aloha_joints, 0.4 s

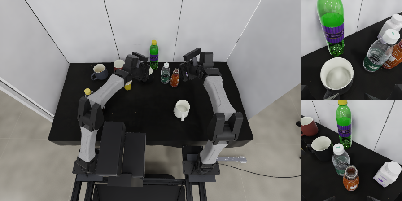R joints 2 104 96 -32 -26 -20, 484 -228 188, 67 46 -59, 56 -83 0, 58. L joints -27 127 113 -23 9 1, 523 10 126, 64 -50 -59, -57 -82 9, 46. Camera -95 -45 934, 48 2 -88, 1 -100 -2
[-0.467, 2.219, 1.981, -0.400, 0.161, 0.009, 0.63, 0.038, 1.823, 1.674, -0.564, -0.447, -0.357, 0.78]

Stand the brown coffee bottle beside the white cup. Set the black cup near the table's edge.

[-0.487, 2.477, 2.360, -0.434, 0.152, -0.012, 0.61, 0.097, 1.988, 1.755, -0.464, -0.403, -0.317, 0.78]
